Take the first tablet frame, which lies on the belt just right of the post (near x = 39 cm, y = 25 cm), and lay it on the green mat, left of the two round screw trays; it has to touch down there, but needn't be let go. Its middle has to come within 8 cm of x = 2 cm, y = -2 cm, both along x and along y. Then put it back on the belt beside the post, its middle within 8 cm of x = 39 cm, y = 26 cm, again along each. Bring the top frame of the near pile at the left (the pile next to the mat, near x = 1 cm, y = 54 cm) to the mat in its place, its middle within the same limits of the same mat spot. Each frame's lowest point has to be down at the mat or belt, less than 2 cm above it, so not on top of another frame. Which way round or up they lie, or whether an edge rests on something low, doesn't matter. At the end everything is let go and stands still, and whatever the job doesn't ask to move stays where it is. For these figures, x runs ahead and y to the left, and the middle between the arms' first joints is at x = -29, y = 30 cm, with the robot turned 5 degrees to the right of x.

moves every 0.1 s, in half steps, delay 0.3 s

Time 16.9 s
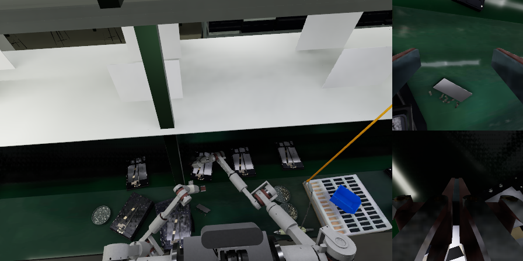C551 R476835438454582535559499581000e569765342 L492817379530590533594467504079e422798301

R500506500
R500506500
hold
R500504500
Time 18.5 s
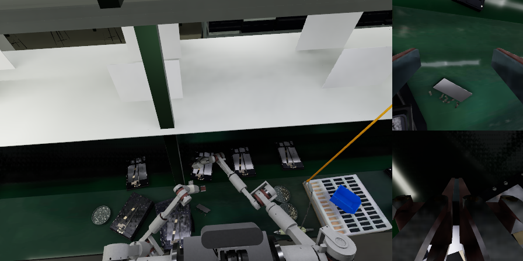C551 R475838438454582535559499581000e569766342 L492817379530590533594467504079e422798301

R510500495
R521500489
R525500485
R529500486
R527500488
R527504488
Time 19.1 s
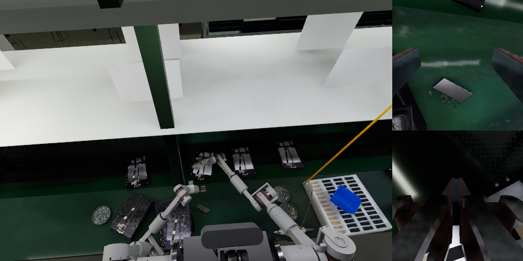C551 R477838436453581535559500581000e571768340 L492817379530590533594467504079e422798301

R527504488
R527504488
R523502489
R521502491
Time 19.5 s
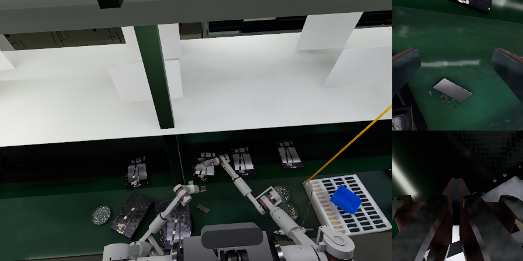C551 R482837433453581535559500581000e576774338 L492817379530590533594467504079e422798301

R518504493
R514504495
R512504493
R514504493
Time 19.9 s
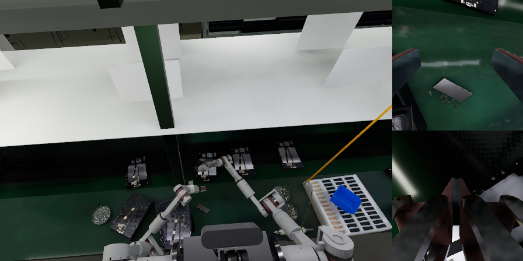C551 R485836431452581535559500581000e580778336 L492817379530590533594467504079e422798301

R514504495e522506503
R512504495e522504503
R514504495
R512502497
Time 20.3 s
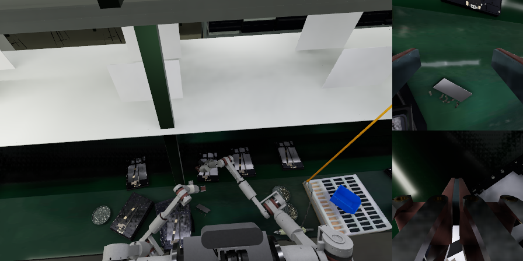C551 R488836430452581535559500581000e583780335 L492817379530590533594467504079e422798301

R510504497
R510504497
R508504496
R508504496
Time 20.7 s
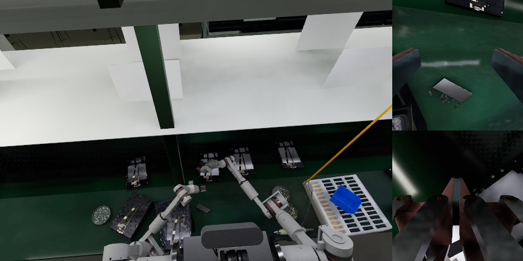C551 R490836429452581535559500581000e586780335 L492817379530590533594467504079e422798301

R508502496
R508502496
R506504496
R506504498
